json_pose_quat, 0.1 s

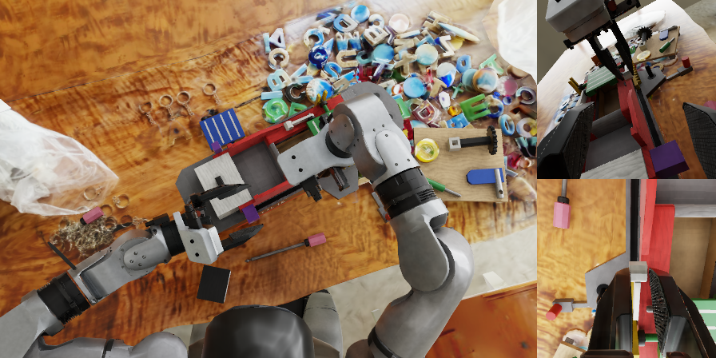R 304 -76 121, -11 20 -97, 87 49 0, 12. L 230 28 156, 42 -89 -16, -83 -31 -46, 60. Camera 117 -2 846, 23 1 -97, 4 -100 0
{"right": {"position": [0.304, -0.076, 0.121], "rotation": [0.100, -0.501, -0.858, -0.059], "gripper": 0.012}, "left": {"position": [0.230, 0.028, 0.156], "rotation": [0.205, 0.525, -0.550, 0.616], "gripper": 0.060}}

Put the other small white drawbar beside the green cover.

{"right": {"position": [0.306, -0.074, 0.119], "rotation": [0.101, -0.500, -0.858, -0.063], "gripper": 0.000}, "left": {"rotation": [0.206, 0.525, -0.549, 0.616]}}
